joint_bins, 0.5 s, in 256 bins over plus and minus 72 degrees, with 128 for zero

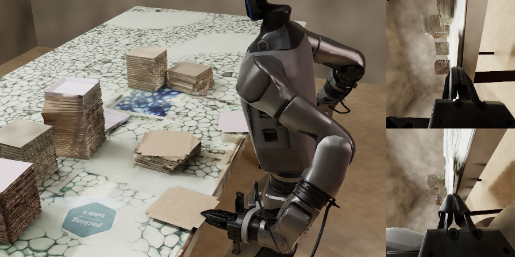R joints 52 -28 -6 5 90 24 69, 52 -213 13, 95 31 -10, -8 -7 -99, 1. L joints 49 18 20 6 90 -35 61, 61 236 11, 98 -19 -11, -10 2 -99, 1. Camera -174 975 620, 30 -83 -47, -94 -33 0

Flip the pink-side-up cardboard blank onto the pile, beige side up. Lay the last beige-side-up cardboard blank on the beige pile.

140 138 113 74 83 83 103 0 120 157 133 86 90 116 72 0
